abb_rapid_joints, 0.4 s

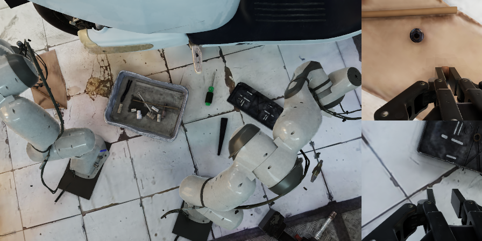R joints -14 25 -14 -106 16 122 -42, 558 -547 136, -4 18 -98, -7 98 18, 30. L joints 32 19 23 -138 -17 154 82, 269 721 34, 0 0 -100, 24 97 0, 15. Camera 118 -171 1338, 13 8 -99, 35 -94 -3
T_ROB_R: MoveAbsJ [-13.8,24.5,-13.8,-105.8,16.3,122.0,-41.5], vmax, fine, tool0;
T_ROB_R: g_MoveTo 30.4;
T_ROB_L: MoveAbsJ [31.8,18.6,23.2,-137.5,-16.6,153.8,81.7], vmax, fine, tool0;
T_ROB_L: g_MoveTo 14.6;

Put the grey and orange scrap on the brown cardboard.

T_ROB_R: g_MoveTo 30.8;
T_ROB_L: MoveAbsJ [32.4,21.4,23.0,-136.0,-16.5,155.0,82.3], vmax, fine, tool0;
T_ROB_L: g_MoveTo 28.9;
